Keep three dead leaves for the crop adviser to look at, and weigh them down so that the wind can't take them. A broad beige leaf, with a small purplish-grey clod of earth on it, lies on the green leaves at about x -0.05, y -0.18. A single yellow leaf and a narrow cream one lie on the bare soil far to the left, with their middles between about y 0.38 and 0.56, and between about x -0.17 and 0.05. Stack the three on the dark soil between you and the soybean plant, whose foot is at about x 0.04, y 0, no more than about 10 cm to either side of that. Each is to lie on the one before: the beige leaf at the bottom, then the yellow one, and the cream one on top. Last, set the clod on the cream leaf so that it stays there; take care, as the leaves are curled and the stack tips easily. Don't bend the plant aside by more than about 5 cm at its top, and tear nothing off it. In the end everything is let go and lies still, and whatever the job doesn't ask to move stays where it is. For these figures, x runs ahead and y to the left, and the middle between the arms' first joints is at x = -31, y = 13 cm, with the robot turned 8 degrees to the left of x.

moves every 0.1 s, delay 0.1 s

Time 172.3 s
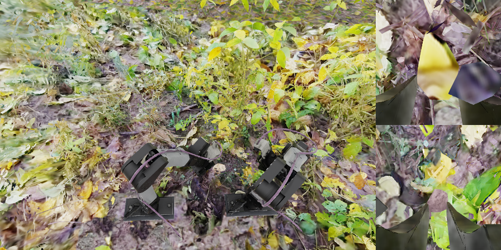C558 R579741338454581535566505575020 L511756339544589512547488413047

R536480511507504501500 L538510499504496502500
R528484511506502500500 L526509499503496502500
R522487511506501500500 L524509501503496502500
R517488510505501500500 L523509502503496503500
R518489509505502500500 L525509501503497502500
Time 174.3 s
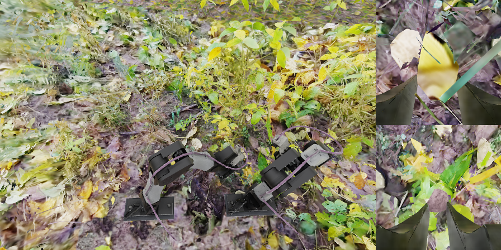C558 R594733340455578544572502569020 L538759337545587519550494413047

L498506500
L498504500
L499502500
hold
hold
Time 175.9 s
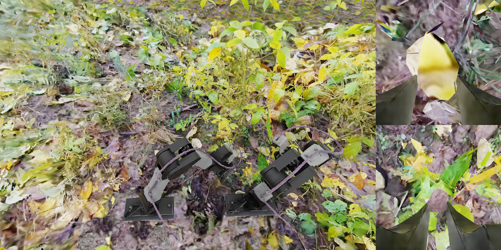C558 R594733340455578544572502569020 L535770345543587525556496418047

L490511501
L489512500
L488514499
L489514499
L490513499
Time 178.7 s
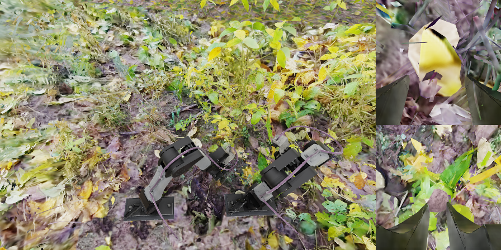C558 R594733340455578544572502569020 L530777345539589523556497417068

L497455504503496495500
L487450503503492495500
L472459503502486497500
L463472506502481499500
L461483507501480500500
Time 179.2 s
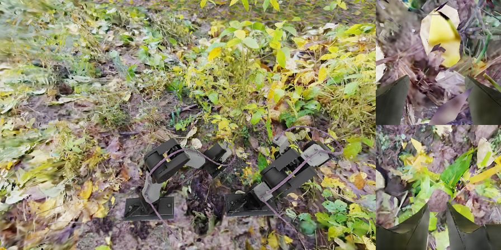C558 R594733340455578544572502569020 L523763344538589525561496421068

L458486507501479501500
L457484508502479501500
L460483509503480501500
L460484510503479501500
L458486510503479501500
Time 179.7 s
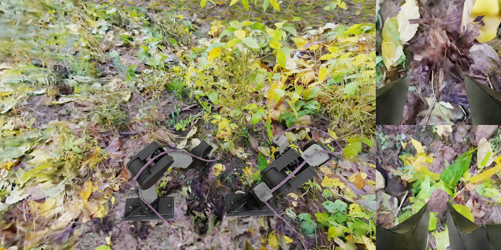C558 R594733340455578544572502569020 L506759346529590532578497438068

L458488510502479501500
L458489512503479501500
L457491513503479501500
L461492512502481502500
L460494513502480502500
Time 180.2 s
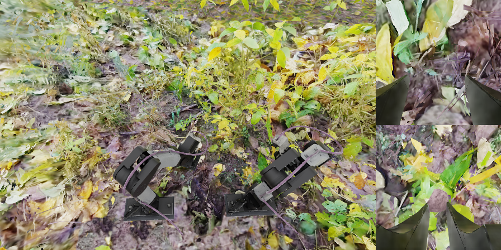C558 R594733340455578544572502569020 L490756350519590539591498459068

L460495516502479501500
L462496514502481501500
L462497515502481501495
L461498516502481501495
L464498515502482501500
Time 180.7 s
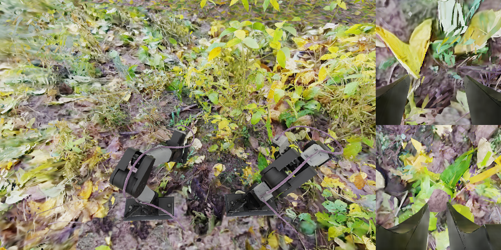C558 R594733340455578544572502569020 L476756356509590542598499480067

L464500517502482501500
L463501519502481502500
L465501519502481502500
L469497521503483502495
L474494524504485501495
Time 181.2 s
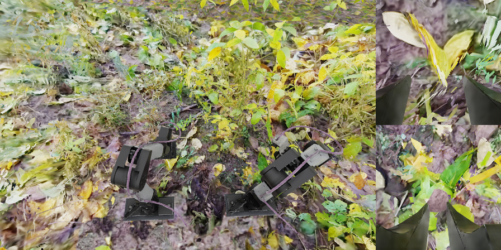C558 R594733340455578544572502569020 L461758361498591541600500504064

L476494523504486501500
L480495519504488501500
L483495516504490502500
L487494514504492502500
L489494514503493502500
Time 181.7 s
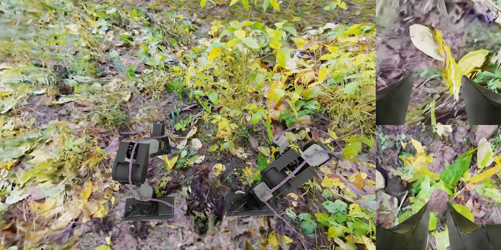C558 R594733340455578544572502569020 L453759366493591540598500519060

L489493514503493502500
L488494514503493502500
L487494512503492502500
L487495511503492502500
L489494511503493502500
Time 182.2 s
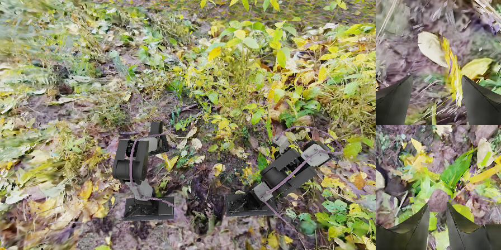C558 R594733340455578544572502569020 L450759368490591540597500525060

L491494511503495502500
L494494510503496502500
L495494509503496502500
L495494509503497502500
L495494509503497502500
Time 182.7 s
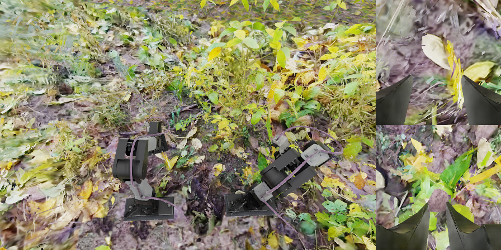C558 R594733340455578544572502569020 L448759369489591540596500527060

L496495507503497501500
L497497504
L498498502
L499498502
L500498501
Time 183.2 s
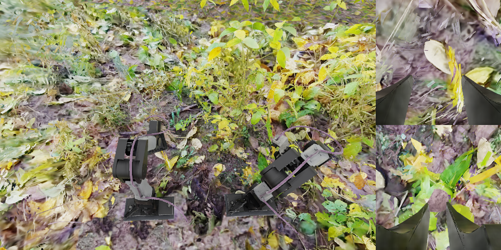C558 R594733340455578544572502569020 L447758370487590542595500530060

L500498501
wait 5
L500506501500497500495
L499513502500493501495
L497526501499487501494
L496534496497484501494
L496533493496485501495
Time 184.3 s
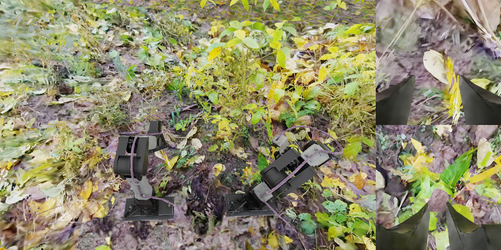C558 R594733340455578544572502569020 L446761374483588544593499538053

L498528492497487501500
L499525492497489501500
L500521491497492501500
L501519490496495501500
L502517491496498501500
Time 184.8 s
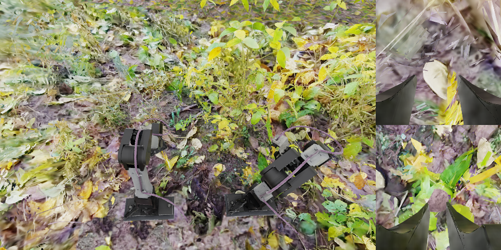C558 R594733340455578544572502569020 L444769374476588541586499552050

L502518491496499501500
L502518491496500501500
L502518491496500501500
L502518490496501501500
L502515489496501501500
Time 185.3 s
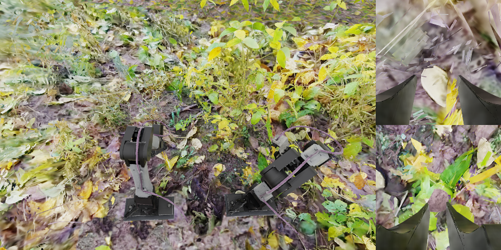C558 R594733340455578544572502569020 L444772375475588541585499553050

L502512488496501501495
L502511487495501501495
L502511487495501501494
L502511486495501501494
L502511486495501501494
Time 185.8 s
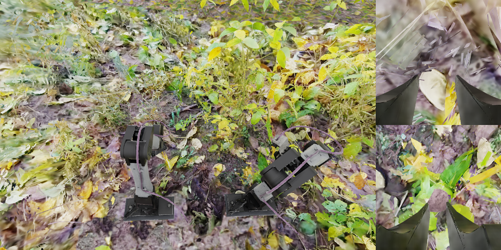C558 R594733340455578544572502569020 L444773375475588542585498553043

L502509488495501501494
L501507491497500501494
L500506492497500501494
L500506491497500500494
L499506491497500500494
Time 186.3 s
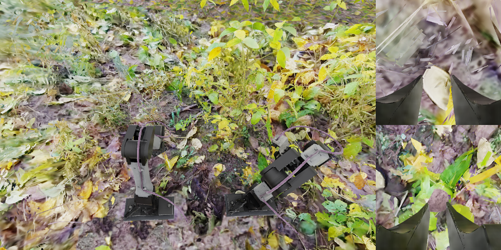C558 R594733340455578544572502569020 L445774374475588541585499553033

L499506491497500500494
L499506491497500500495
L498506491497500500495
L499506491497500500507
R500500500500500500507 L499506491497500500500
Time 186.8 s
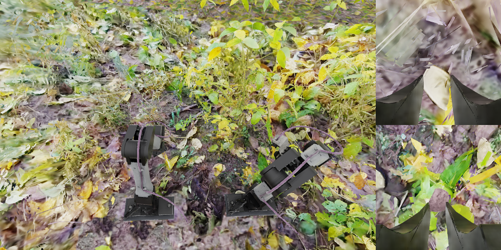C558 R594733340455578544572502569018 L445774374475588541585499553032

L498506491496500500500
L498506491496500500500
L499505492497500500500
L499505492497500500500
L499506491497500500500
L499505492497500500500
L498506491497500500500
L498506491497500500500
L499506491496500500500
L499506491496500500500
L498506492497500500500
L498505492
L499506491497500500500
L499499491497500500500
L499492491496500500500
L501476492
L504461495
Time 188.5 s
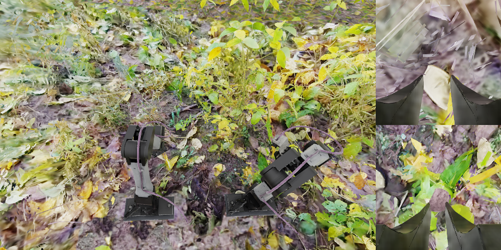C558 R594733340455578544572502569017 L445774371475590536585503553032

L514454504506508500500
L522455508509515499500
L530468498506522498500
L534479487502525498500
L539484483501528497500
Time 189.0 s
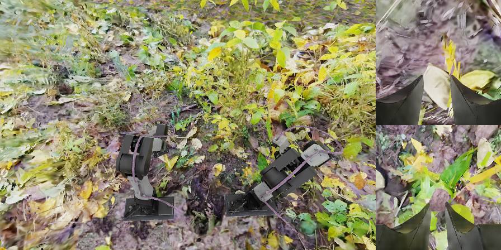C558 R594733340455578544572502569017 L450763367478590538590504544032

L541483483501529497500
L542483484501529497500
L542483484501529496500
L542484484501528496500
L542484483501528495500
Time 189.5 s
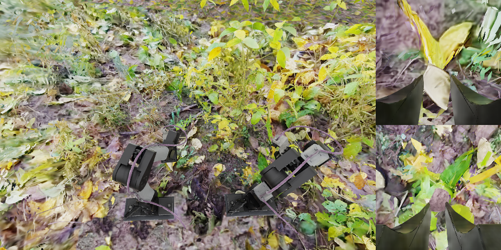C558 R594733340455578544572502569017 L465760357492591540599505509032

L544486484501528495500
L544487485501528495500
L546489486500528495500
L547490488500528495500
L550491493500527495500
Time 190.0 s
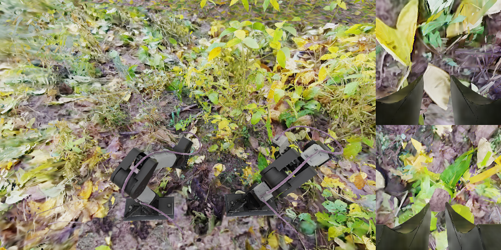C558 R594733340455578544572502569017 L481759347508593537595504471032

L553492498500525495500
L548492501501521494500
L549493504501520494500
L552495506501520494500
L552495508501519493500
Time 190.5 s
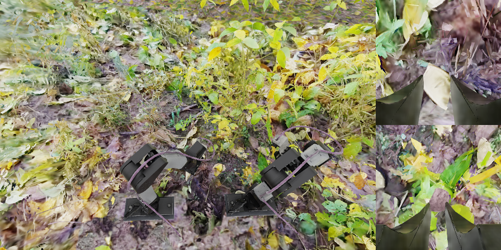C558 R594733340455578544572502569017 L495761343516594531585503447032

L552496507500520493500
L554496507500521493500
L553496506500521493500
L550495506500520493500
L545494506501517493500
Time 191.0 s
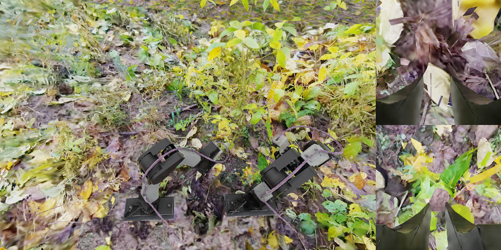C558 R594733340455578544572502569017 L511764343523594524570501429032

L541493505501515493500
L537492504500514493500
L533491505500512493500
L527490505500509493500
L524491503500508494500
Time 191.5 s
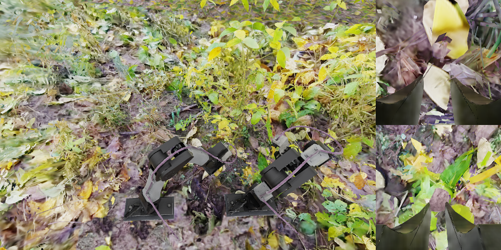C558 R594733340455578544572502569017 L521767343528594519558499419032

L524491503500508494500
L525491503500508494500
L525490503500508494500
L525490503500508495500
L523490503500507495500
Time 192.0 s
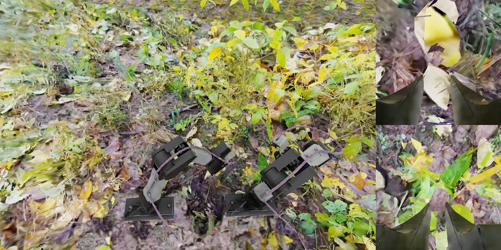C558 R594733340455578544572502569017 L526768343529594517553498415032

L519490503500506495500
L516489502500505495500
L515489502500504495500
L515489503500504494500
L515489503500503494500
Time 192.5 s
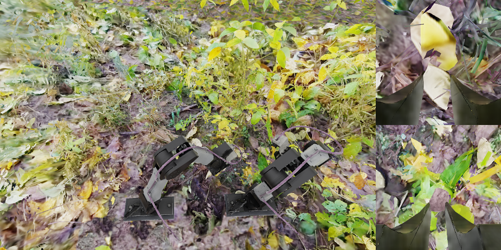C558 R594733340455578544572502569017 L527768343530594516550498414032

L513490502500503495500
L509492502500502496500
L505494502
L503496501
L502496502
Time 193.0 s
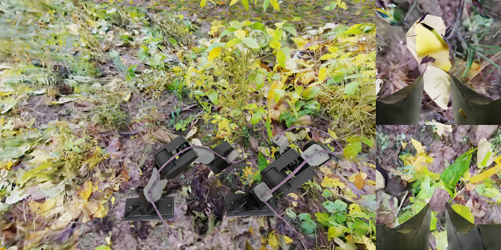C558 R594733340455578544572502569017 L530766343534593514548496412032

L501496502
L501496502
L501496502
L501497502
L501497502
L501497502
L500498502
hold
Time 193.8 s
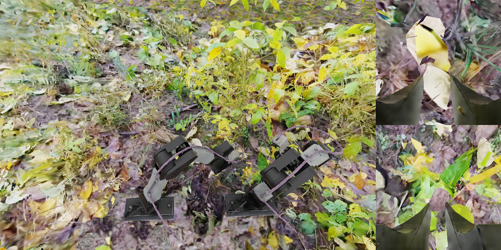C558 R594733340455578544572502569017 L531765343535593514547495412032

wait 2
L506503505500499501500
L512506510499498502500
L511508509499498502500
L504519504497497505500
L498525500495496507500
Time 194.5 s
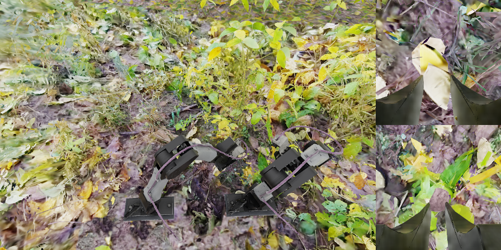C558 R594733340455578544572502569017 L537762347539591516547496412032

L499525502495496506500
L497521501496496505500
L494521498497497505500
L493522497497497505500
L493523497497497505500
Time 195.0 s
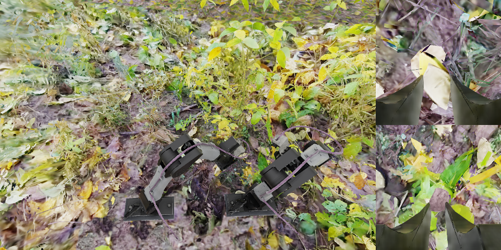C558 R594733340455578544572502569017 L539765348537592515548495413032

L494524498497497505500
L495524498498498504500
L495523498498498504500
L493520497498498504500
L492518497498498504500
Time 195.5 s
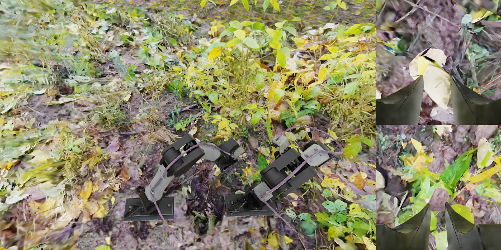C558 R594733340455578544572502569017 L539768348536592515548495413032

L492517497498498504500
L491518496497498505500
L491518496497497505500
L492514497498498504500
L495507498499498502500
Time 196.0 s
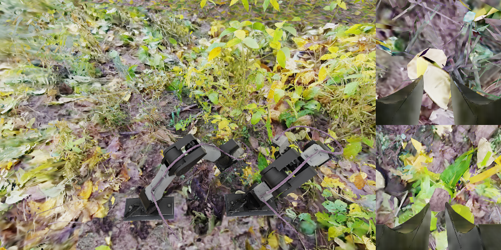C558 R594733340455578544572502569017 L539771348535593514549495413032

L497503499
L497502499
L497502499
L497502499
L498502499
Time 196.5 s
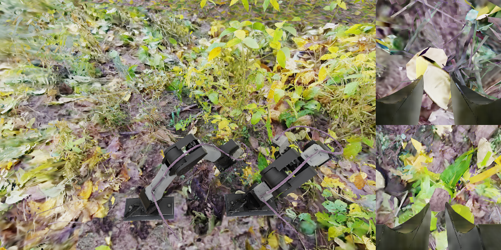C558 R594733340455578544572502569017 L538772347534593514550495414032

L498502499
L498502499
L498502498
L498502499
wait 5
L499501501
hold
L498501501
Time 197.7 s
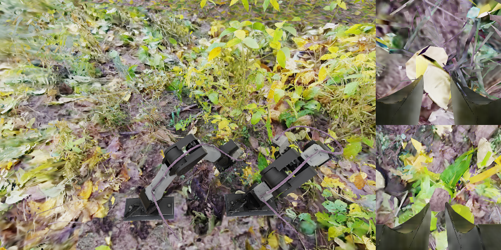C558 R594733340455578544572502569017 L537773347533593513550495414032

L498501501
L498501502
L499501502500500500522
L499501501500501500522
L499500501500501500514
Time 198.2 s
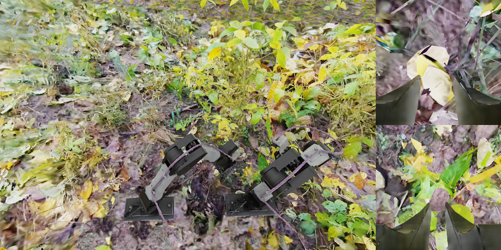C558 R594733340455578544572502569017 L537773347533593514551495414046

L500500501
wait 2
L500494501
L500487501
L500480499
L502471499
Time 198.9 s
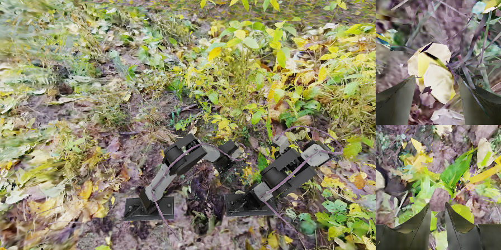C558 R594733340455578544572502569017 L535774347531594512551495414053

L497459499503500497500
L491451498505500495500
L488454497505500495500
R493503500500499500500 L477465495504500496500
R486507501500497500500 L468475494504500497500
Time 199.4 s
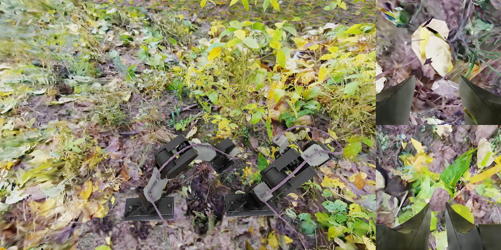C558 R594733340455578544572502569017 L531764345532594513551495414053

R480510500499496499500 L461479494505500497500
R481508499499497500500 L477480499505500496500
R476509499499497499500 L478479499505501496500
R471513499498495499500 L474480498505501496500
R463516498497494499500 L465479497506500496500
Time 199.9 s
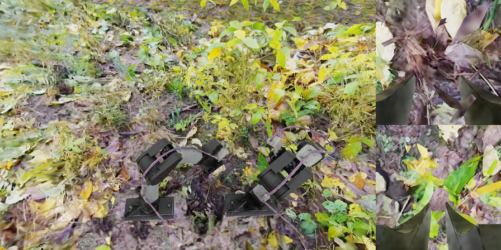C558 R588736341454578542568500573017 L515759342532593516552497415053

R473512497497497500500 L477481500506501495500
R473513496497497500500 L478482501505501496500
R471515497497496499500 L473484500504501496500
R465517496496495499500 L465483498503501496500
R474513495496498500500 L476485497502502497500
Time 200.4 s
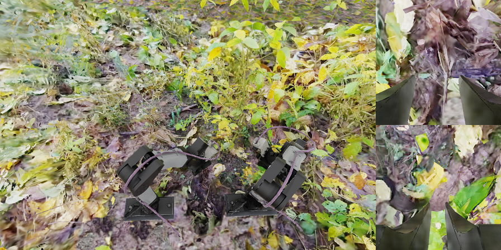C558 R577741342453580538561499579017 L503755342533592522555500416053

R474513495496499500500 L477486498501503497500
R471516496496497499500 L472487499500503497500
R465518494495496500500 L464486499500502497500
R475514493495499500500 L478487499501504496500
R476514493494501500500 L479488499502505496500
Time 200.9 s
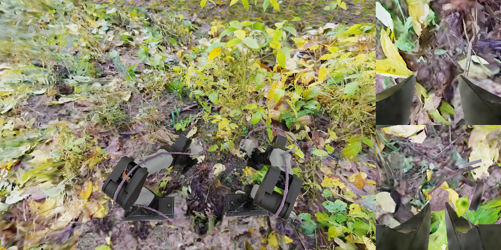C558 R564746343451581531553499585017 L486751343532592524558500419053

R473515495495501498500 L473488499501504497500
R467518494495501498500 L465487500501503497500
R476514491494504499500 L479488501502504496500
R477515491492510497500 L480489501503506496500
R473517495493513495500 L475489500502505496500
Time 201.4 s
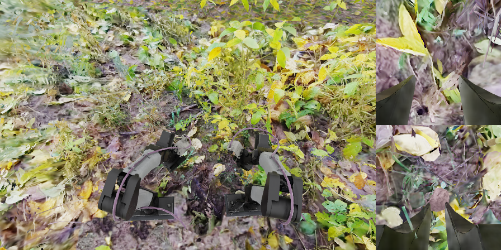C558 R553751344452583528549499587016 L472748344532592524561500420053

R469519494492515494500 L469487501502504497500
R472520491490519494500 L478487503503505497500
R478521491489520494500 L488486507505507496500
R484519492490519494500 L495484510506506496500
R489516493493517494500 L497484511506505496500
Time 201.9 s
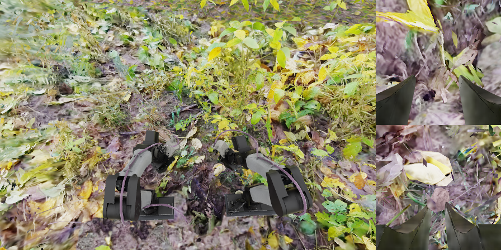C558 R539757345459587527557501582016 L460747343531593521561497421053

R491511497496513495500 L499485510506504496500
R492508500498511496500 L502487509505504497500
R493506502499509496500 L505487508505504497500
R492503505500507497500 L506488508505503497500
R491501507501507498500 L506488507504502496500
